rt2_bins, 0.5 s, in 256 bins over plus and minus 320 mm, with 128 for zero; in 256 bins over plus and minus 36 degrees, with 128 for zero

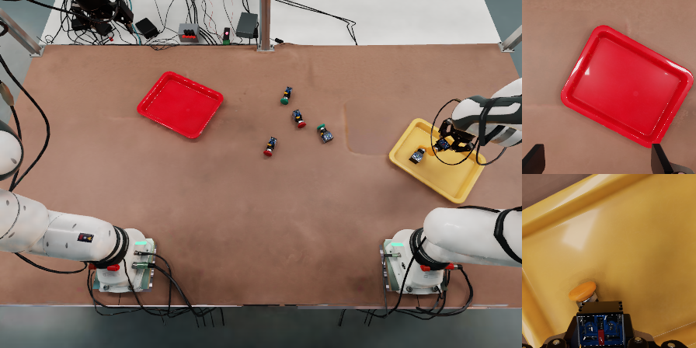R 375 -678 123, 1 1 -100, -88 -47 -2, 38. L 605 465 430, 11 -4 -99, 1 -100 4, 88. Camera -76 14 1034, 34 1 -94, 1 -100 -1

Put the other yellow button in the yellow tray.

0 126 115 102 128 128 128 255 128 128 128 128 128 128 0
